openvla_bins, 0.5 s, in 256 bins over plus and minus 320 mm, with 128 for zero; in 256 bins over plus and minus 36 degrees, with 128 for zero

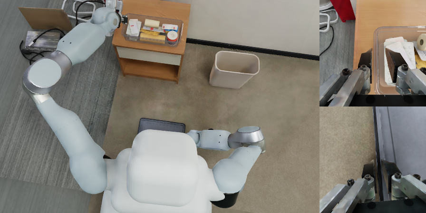R 10 231 1535, -62 16 77, 13 -94 30, 12. L -186 -450 1186, 9 -38 92, 99 14 -4, 20. Camera 1549, 1 -30 -95

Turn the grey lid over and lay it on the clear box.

128 128 127 128 129 129 0 128 128 128 128 128 128 55
